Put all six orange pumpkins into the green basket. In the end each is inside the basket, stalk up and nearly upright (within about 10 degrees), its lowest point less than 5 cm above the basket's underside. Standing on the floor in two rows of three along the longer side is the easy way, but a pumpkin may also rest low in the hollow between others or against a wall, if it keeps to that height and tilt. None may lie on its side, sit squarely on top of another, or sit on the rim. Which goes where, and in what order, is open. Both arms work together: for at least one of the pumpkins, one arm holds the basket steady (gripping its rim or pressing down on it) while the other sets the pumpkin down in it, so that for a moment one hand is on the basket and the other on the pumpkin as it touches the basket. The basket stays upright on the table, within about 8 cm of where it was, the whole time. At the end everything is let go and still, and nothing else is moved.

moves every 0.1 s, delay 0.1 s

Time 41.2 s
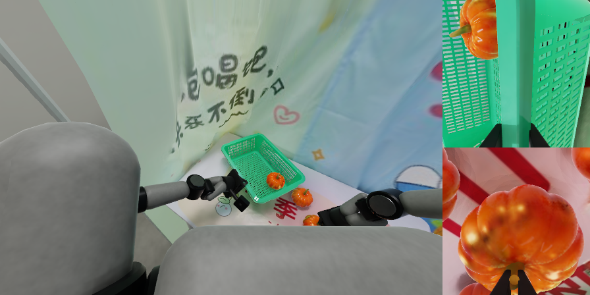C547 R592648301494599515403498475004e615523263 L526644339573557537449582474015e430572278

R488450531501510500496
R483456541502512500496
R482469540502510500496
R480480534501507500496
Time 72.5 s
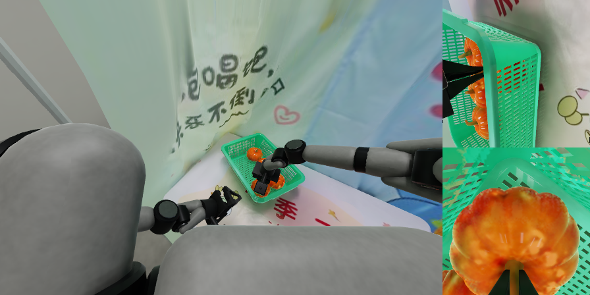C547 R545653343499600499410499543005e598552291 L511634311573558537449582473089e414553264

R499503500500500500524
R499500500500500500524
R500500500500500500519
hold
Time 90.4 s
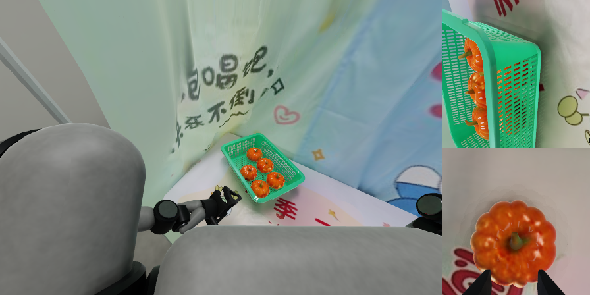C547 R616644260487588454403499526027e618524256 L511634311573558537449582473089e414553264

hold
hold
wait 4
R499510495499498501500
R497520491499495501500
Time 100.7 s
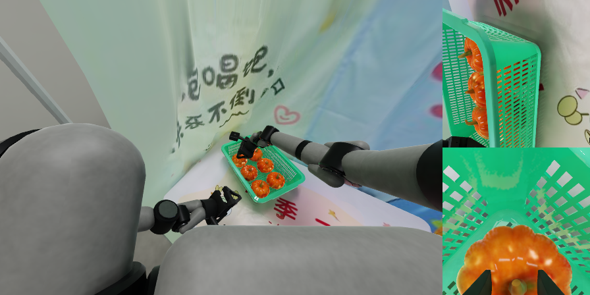C547 R521654385455588516533499595027e568565304 L511634311573558537449582473089e414553264

hold
hold
R502489499
R504479498
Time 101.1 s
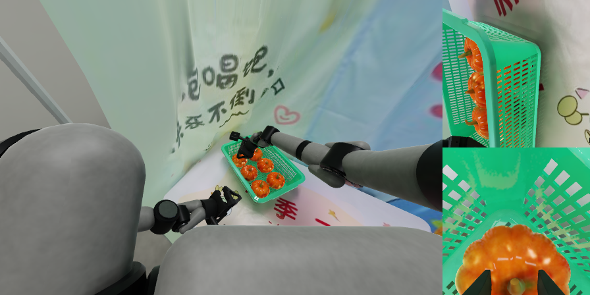C547 R521653385455588517533499594027e569565304 L511634311573558537449582473089e414553264

R508464500500500499540
R511452505501500498540
R508447506502500499540
R507448504501500499529
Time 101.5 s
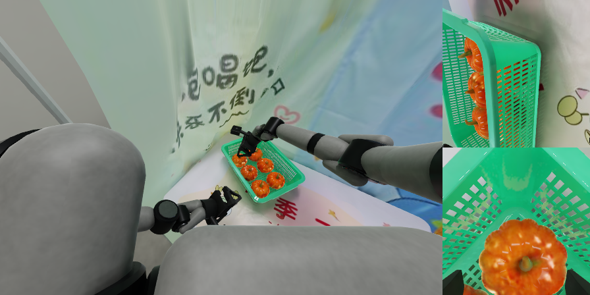C547 R522641384455588516533500594066e577560303 L511634311573558537449582473089e414553264

R507454501500500499518
R506456502501500499506
R503473501
R502489500
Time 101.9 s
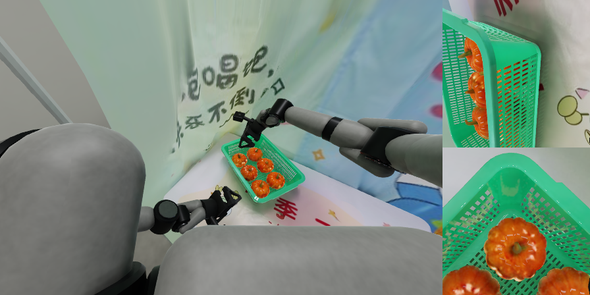C547 R523624385455588518533498594088e583552303 L511634311573558537449582473089e414553264

R501498498
R502500498
hold
hold
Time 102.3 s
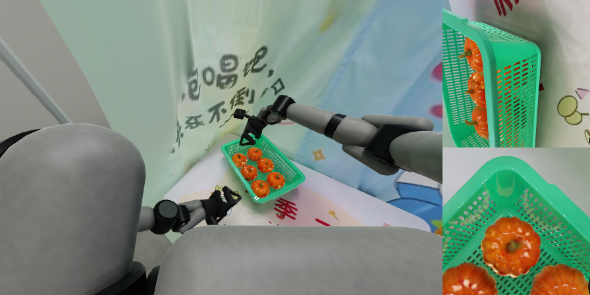C547 R524622385456588518533498594088e584550303 L511634311573558537449582473089e414553264

hold
hold
hold
hold
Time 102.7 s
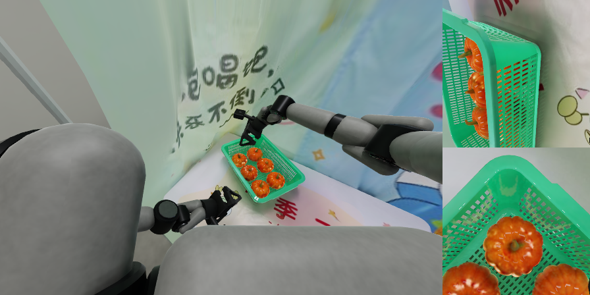C547 R524622385456588517533498594088e584550303 L511634311573558537449582473089e414553264

hold
hold
hold
hold
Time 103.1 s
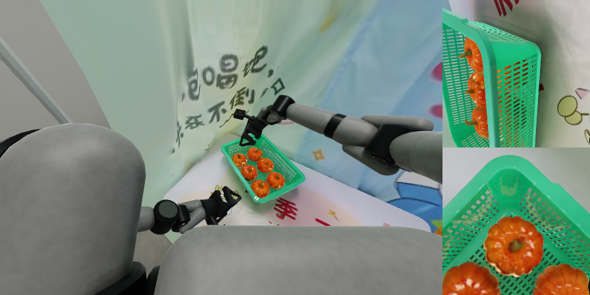C547 R524622385456588517533498594088e584550303 L511634311573558537449582473089e414553264

hold
hold
hold
hold
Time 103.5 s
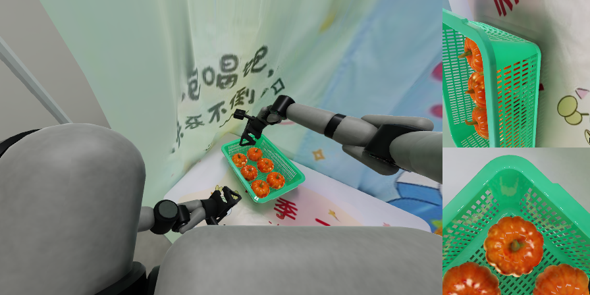C547 R524622385456588517533498594088e584550303 L511634311573558537449582473089e414553264

done
